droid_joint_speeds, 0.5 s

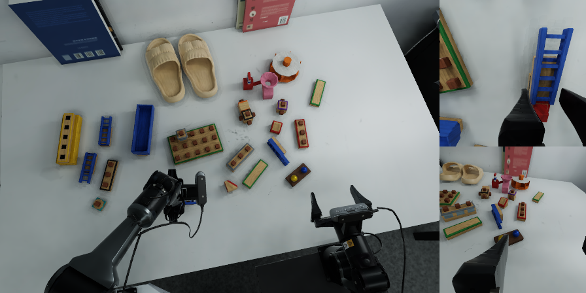R joints -1 0 2 -4 23 -1, 172 -310 122, 92 -7 -38, -3 -99 11, 100. L joints -37 101 -61 1 54 58, 251 110 46, 1 1 -100, -99 13 -1, 46. Camera 118 13 930, 29 -6 -96, -19 -98 0

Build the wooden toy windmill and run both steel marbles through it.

[0.00, 0.00, 0.00, 0.00, 0.00, 0.00, 0.00, -0.01, -0.14, -0.21, 0.00, 0.35, 0.00, 0.53]
